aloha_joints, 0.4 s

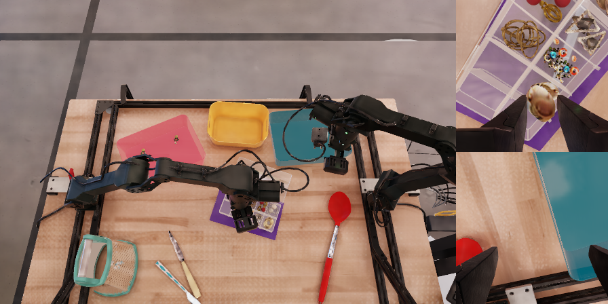R joints -34 75 58 -73 1 -22, 117 -296 141, 1 0 -100, 98 -22 1, 70. L joints -3 142 125 -73 0 -18, -25 -16 53, 1 -1 -100, -97 -26 -1, 22. Camera -294 14 1052, 41 0 -91, 0 -100 0
[-0.045, 2.478, 2.178, -1.279, -0.001, -0.314, 0.28, -0.594, 1.311, 1.009, -1.272, 0.012, -0.386, 0.88]

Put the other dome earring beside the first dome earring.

[-0.040, 2.466, 2.115, -1.222, 0.000, -0.304, 0.22, -0.594, 1.311, 1.010, -1.272, 0.011, -0.386, 0.88]
